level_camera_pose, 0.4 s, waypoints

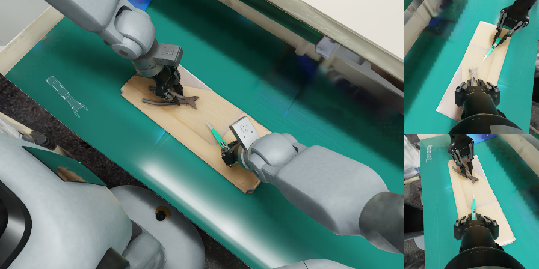R 65 942 266, -25 91 34, 81 1 58, 17. L -62 935 406, 30 95 -10, -28 -1 -96, 28. Camera 961, 0 95 31, 100 0 0
R516736316475591534581501558017 L484734352530595490472499404028

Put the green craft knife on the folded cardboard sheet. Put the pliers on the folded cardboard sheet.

R516736317475591534581501558000 L484736353531595491472500404000
